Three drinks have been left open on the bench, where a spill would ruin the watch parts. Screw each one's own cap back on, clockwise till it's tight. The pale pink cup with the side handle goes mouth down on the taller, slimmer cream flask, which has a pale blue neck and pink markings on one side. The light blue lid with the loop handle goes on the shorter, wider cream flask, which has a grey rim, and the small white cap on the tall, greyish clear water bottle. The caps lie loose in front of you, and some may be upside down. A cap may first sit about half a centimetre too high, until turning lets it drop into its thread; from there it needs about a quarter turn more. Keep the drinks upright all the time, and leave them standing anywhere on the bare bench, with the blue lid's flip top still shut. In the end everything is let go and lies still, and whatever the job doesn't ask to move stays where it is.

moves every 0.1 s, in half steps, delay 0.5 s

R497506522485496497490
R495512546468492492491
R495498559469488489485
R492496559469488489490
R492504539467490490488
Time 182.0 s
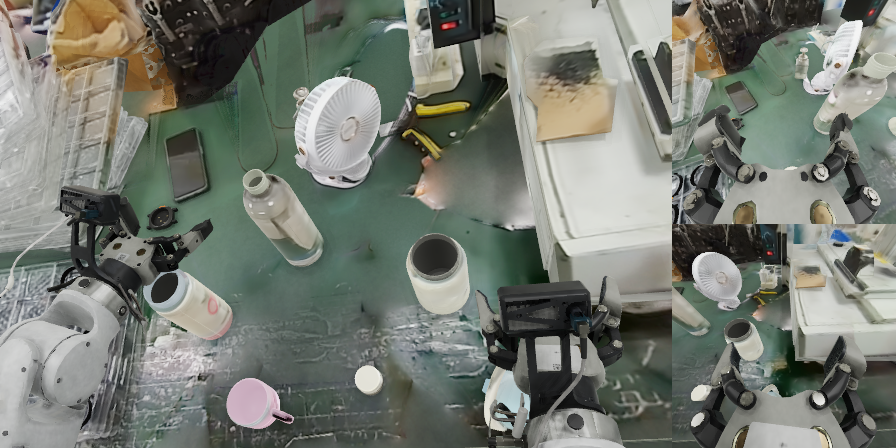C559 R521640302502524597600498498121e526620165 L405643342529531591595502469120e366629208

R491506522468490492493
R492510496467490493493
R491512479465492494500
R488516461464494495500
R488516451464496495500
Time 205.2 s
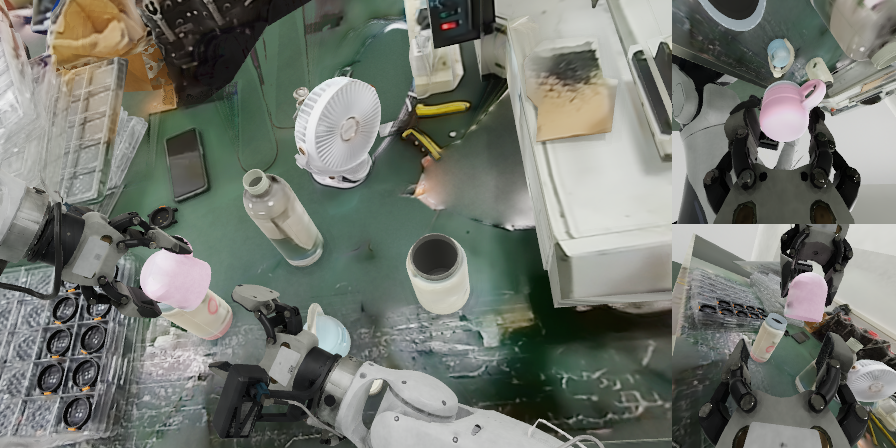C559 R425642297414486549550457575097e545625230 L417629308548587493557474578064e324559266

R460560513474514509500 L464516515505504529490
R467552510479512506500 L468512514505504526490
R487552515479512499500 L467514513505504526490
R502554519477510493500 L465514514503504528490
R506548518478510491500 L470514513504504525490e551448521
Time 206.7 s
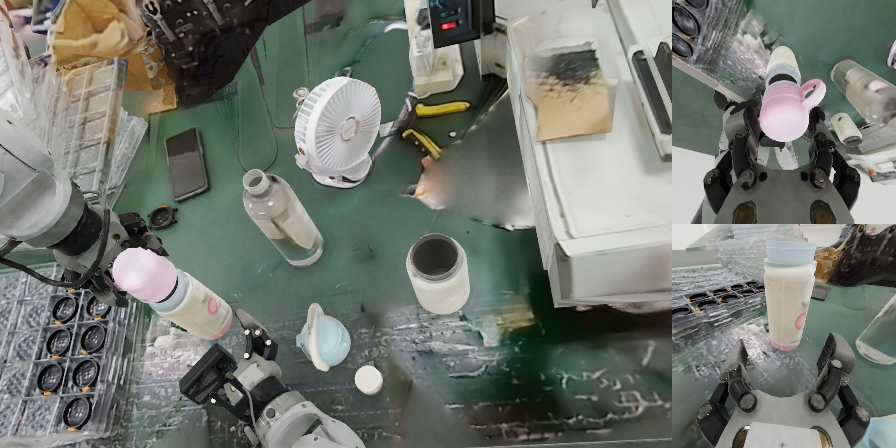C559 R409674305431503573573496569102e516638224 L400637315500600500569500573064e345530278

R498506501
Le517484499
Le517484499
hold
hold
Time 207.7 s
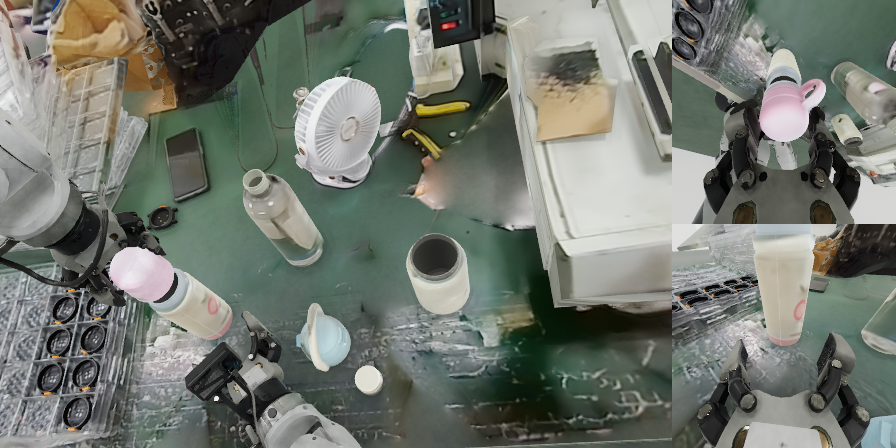C559 R409678306433504574574500567102e512639224 L400637315500600500569500573064e351524277

R479500521
R460502543
R454500555 Le526480501
R460504553 Le533474500
R479502531 L495500504
R487502520499500498492
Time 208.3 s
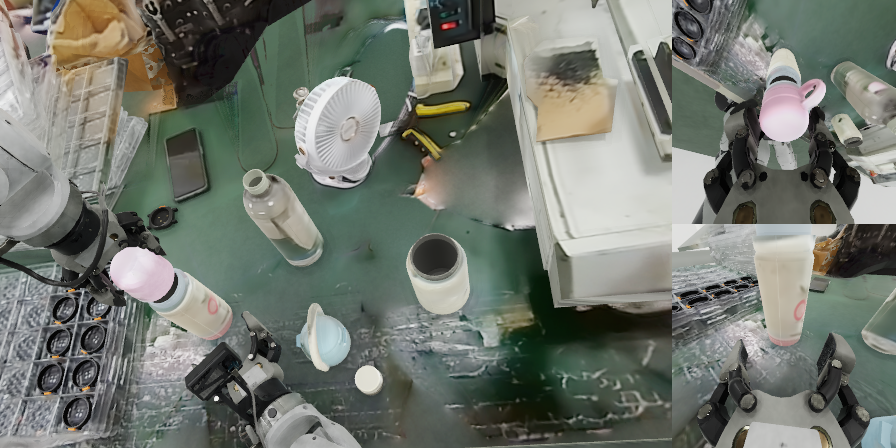C559 R407678306433504574574500567102e510638225 L400637315500600500569500573064e352523277

R487506520499500498492
R491502514502500499460 Le529478498
R498500507502500499460 Le529480498
R501502502499500498460 L497498502
R500502500499500498460
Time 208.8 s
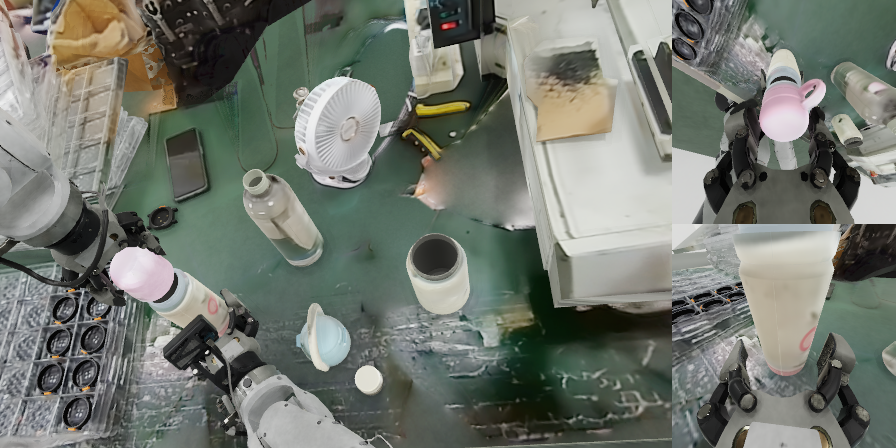C559 R399678316433504574574501567100e500637231 L400637315500600500569500573064e355520277

R500502500500500500460
R500502500500500500460
L496512501
L492524503
L493520500
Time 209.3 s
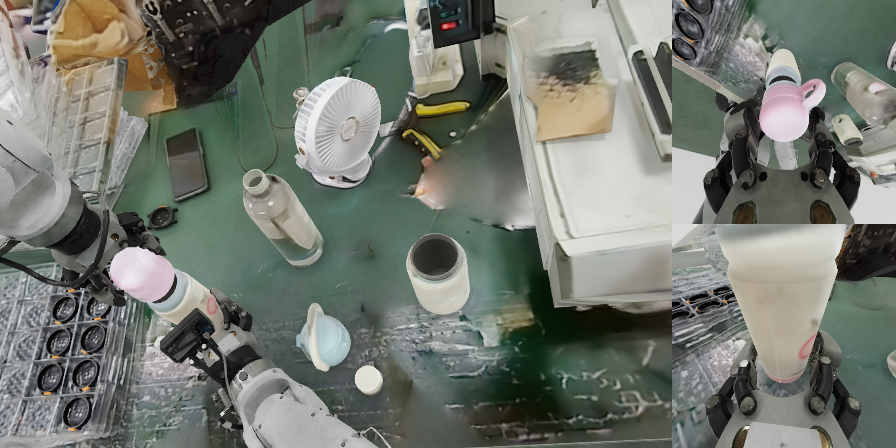C559 R397678318433504574574500567074e498636233 L400637315500600500569500573064e357519277

L496518498e522496509
L500520500e529496511
L497514500
L499512498
L500514500
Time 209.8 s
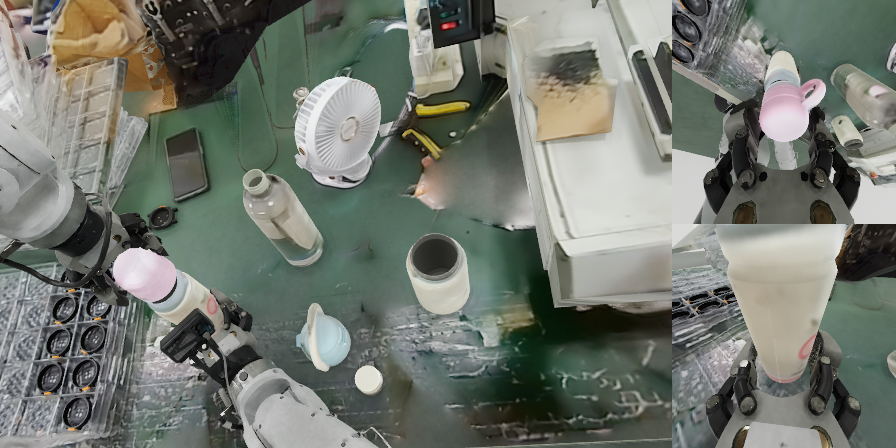C559 R397678318433504574574500567074e497636233 L399640316500600500569500573064e359519278

L501516502
L500514503
L500512503e518498507
L501508502e519496505
L500508503
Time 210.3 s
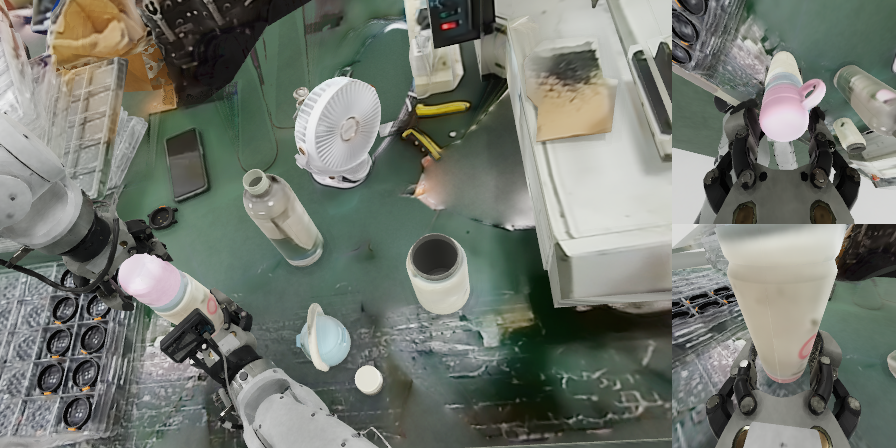C559 R397678318433504574574500567074e497636233 L399643315500600500569500573064e362519280

L500512503
L500512503500522500490
L501510502500544500490
L501510502500550500490
L500510500502550499490
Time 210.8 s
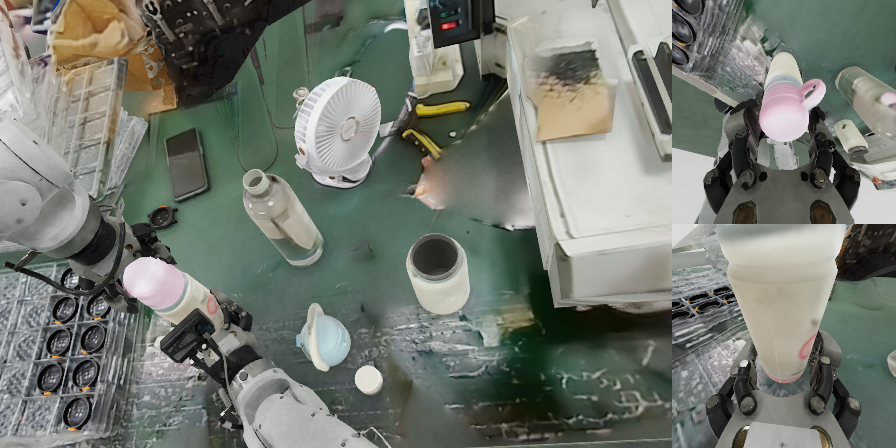C559 R397678318433504574574500567074e497636233 L399645315500600500569500573064e364520281

L500510500502528499490
R500500500 L500500500500500500490
L500500500500500500490
L498502491502516499490
L500504490500506500490
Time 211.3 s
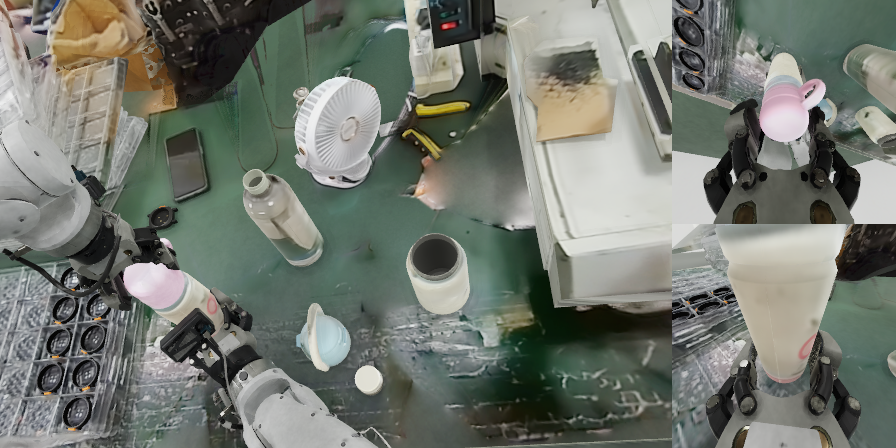C559 R397678318433504574574501567074e497636233 L399645315499600500584501554064e363520281

L501502492
L501502492
L500502493
L502506493
L502512493494502499490
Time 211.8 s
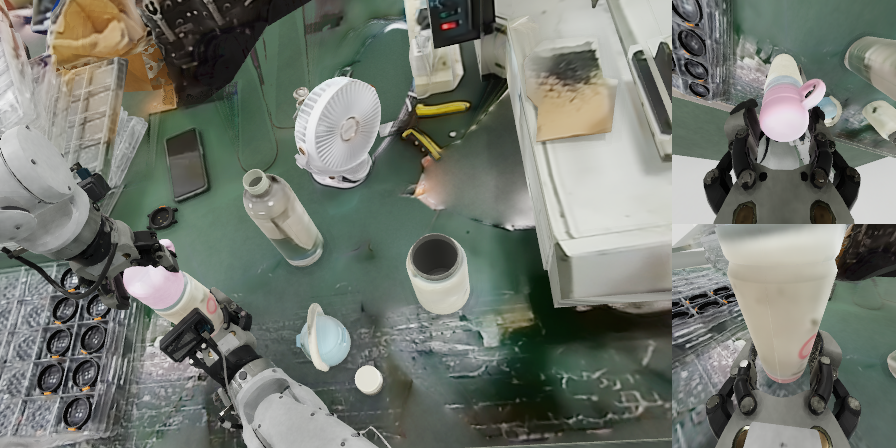C559 R397678318433504574574500567074e497636233 L399645315499600502589500545064e362520281

L502510493496520498490
L501508494497536500490
L501506494497540500490
L501504494497540500490
L501502494499522498490
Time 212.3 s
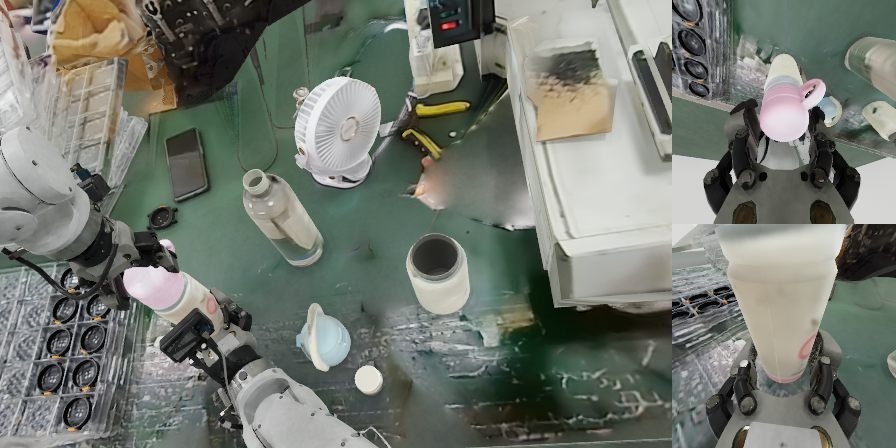C559 R397678318433504574574500567074e498636233 L399646315499600500589500545064e363520281

L501502494
L501502494
L501502494
L501502494
L501502494
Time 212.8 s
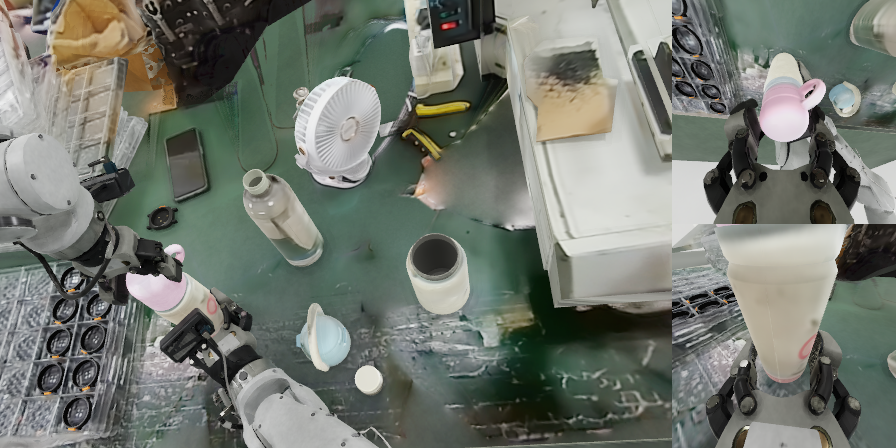C559 R397678318433504574574500567074e498636233 L399647315500600500599500516064e364520282

L502502496
L502502496
L499502496
L500502497
L500502497
L500502497
L500502497
L500502497498532501506
L500500497498564501500
L500500500500500500500
L500500500500500500500
L500500500500524500500
L500500500500510500500
hold
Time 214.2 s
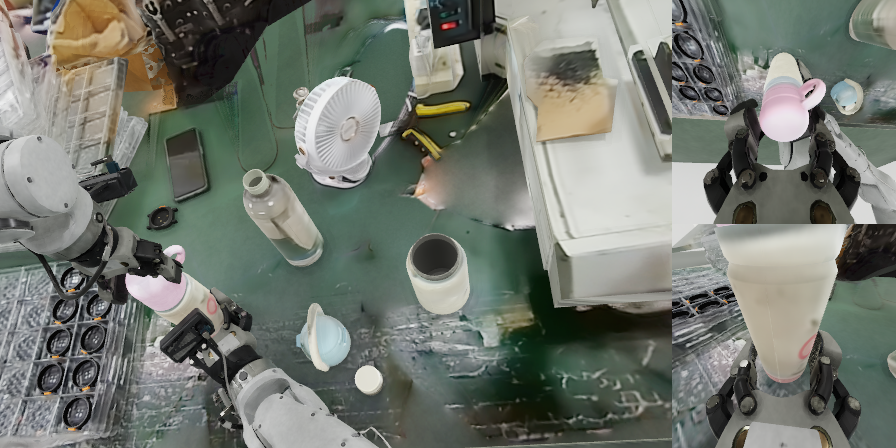C559 R397678318433504574574500567074e498636233 L399647315500600500600500497064e365520282

hold
L500500503
L502500506
L502500506500534500500
L501500504501570502500
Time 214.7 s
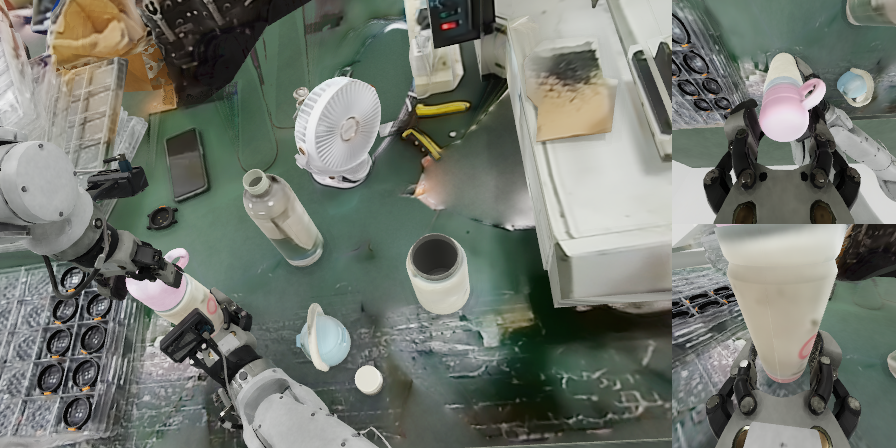C559 R397678318433504574574500567074e498636233 L399647315500600500600500497064e365520282

L501500504501580502500
L500500500500500500500
L500500500500500500500
L501500502500528500500
L501500502500512500500
hold
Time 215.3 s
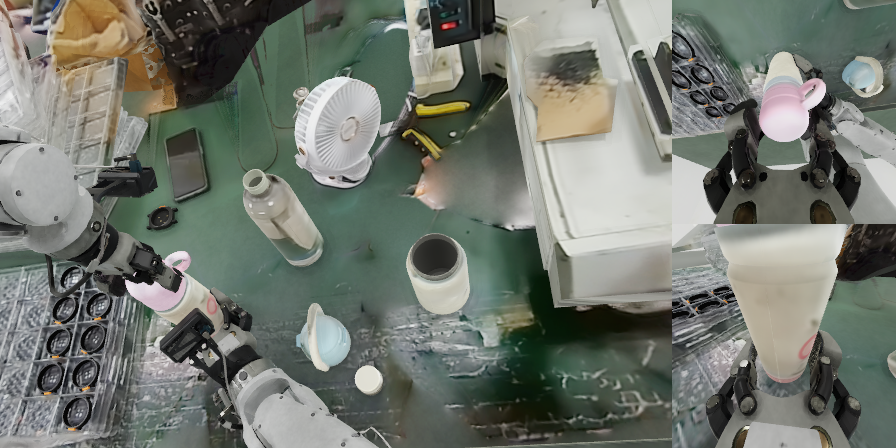C559 R397678318433504574574500567074e498636233 L399647315500600500594500465065e367519282

hold
L501500504
L502500509503500500500
L502500509503532500500
L500500507503566500500
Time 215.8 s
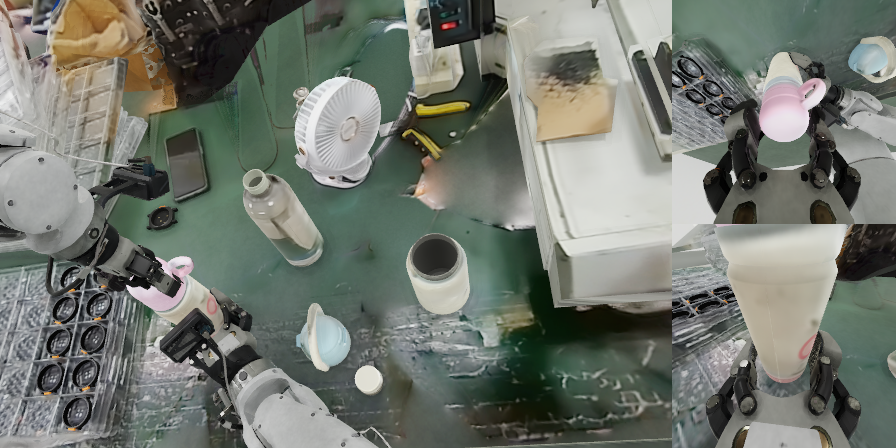C559 R397678318433504574574500567074e498636233 L399647315500600499593500464064e368519282

L502500506502576499500
L500500500500500500506
L500500500500500500500
L501500502502520499500
L492500496500508500500
L492500496
L493500498
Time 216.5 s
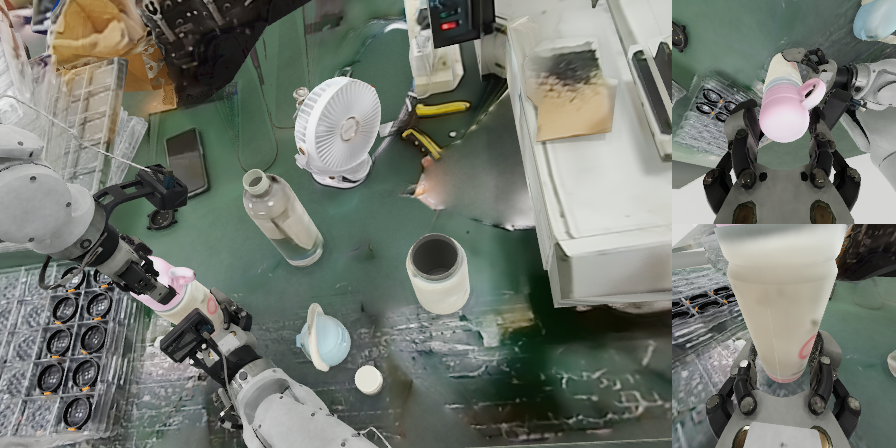C559 R397678318433504574574500567074e498636233 L399647315500600499580499441065e370518282

L494500499
L495500504
L498498507502500503500
L498498507502526503500
L498498507501552502500
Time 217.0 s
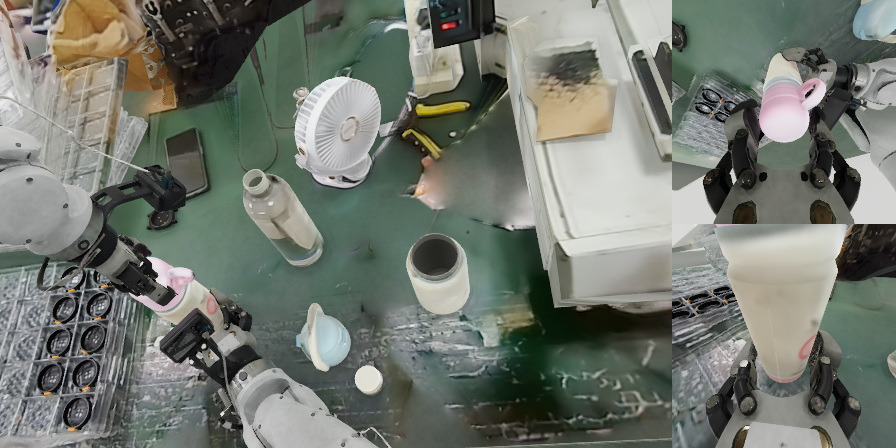C559 R397678318433504574574500567074e498636233 L399647315501600499575499434065e370517282

L496498505503532500500
L496498505503506500500e492500499
L498498504
L498498504
L499498506
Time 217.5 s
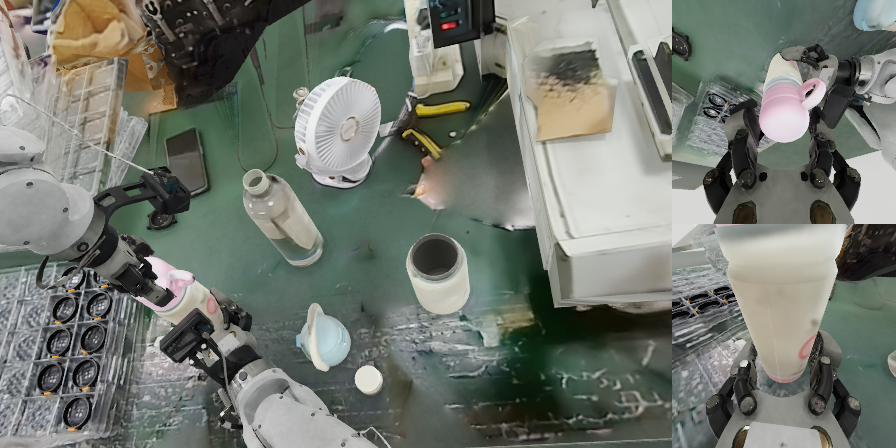C559 R397678318433504574574500567074e498636233 L399647315500600499559499420065e371517282

L499498506
L498498504
L498498504
L498500504
L498500504
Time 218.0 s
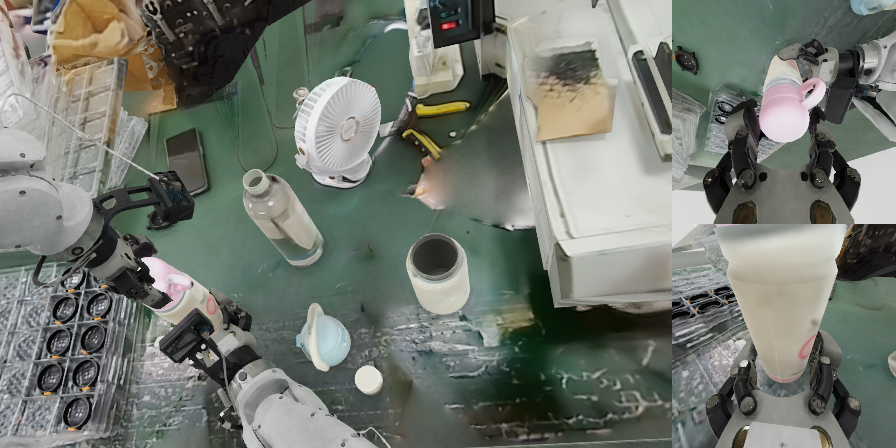C559 R397678318433504574574500567074e497636233 L399647315500600500558500419065e371517282

L498500504
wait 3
L500500503500532500500
L498500501500562500500
L499500498500570500500
L499500498500570500500
L499500496498570501500e483508501
L500500493498572501500e474510502
L506502491497540500500
L506504488496508498500
L506504488
L506504488
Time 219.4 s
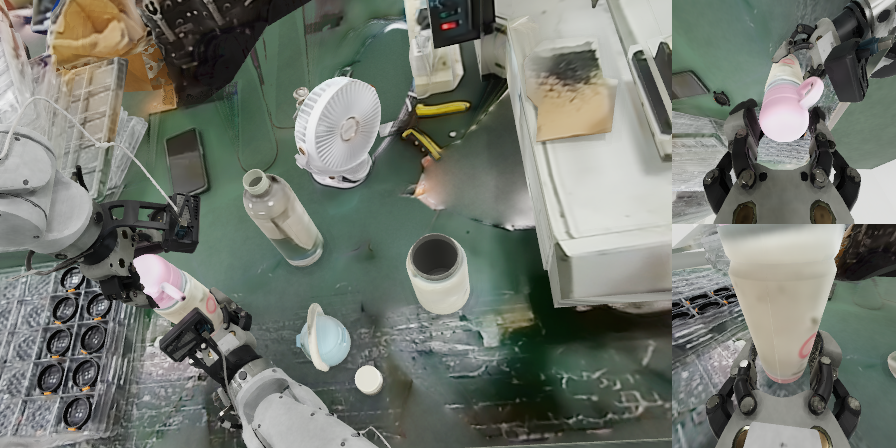C559 R397678318433504574574501567074e497636233 L398646316499600501498501400065e371517282

L506504488
L506504488
L506504488
L506504488
L506504488
L506504488
L506504488
L506504488
L504504489
R500500500500500500527 L504502489497500500524
R500500500500500500527 L506500488497500500524
R519496478500500500522 L506500488496502498516
R536490455500500503506 L502498493
R536492455 L504498495
